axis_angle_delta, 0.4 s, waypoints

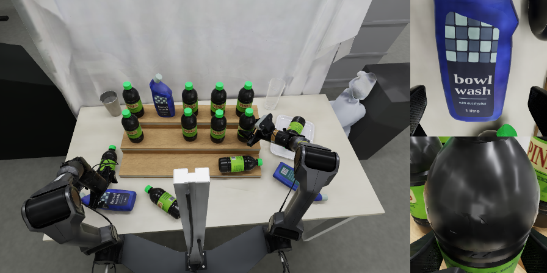R 420 -238 169, 64 67 -37, 73 -68 2, 64. L 188 331 89, -4 -16 -99, 98 -18 -1, 96. Camera -159 -22 976, 56 -4 -83, -6 -100 0

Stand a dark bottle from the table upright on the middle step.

right position: -0.2 0.5 -0.1; rotation: 0.87 -0.34 0.37 3.0; gripper: 3.8
left position: 0.0 0.0 0.0; gripper: 9.7
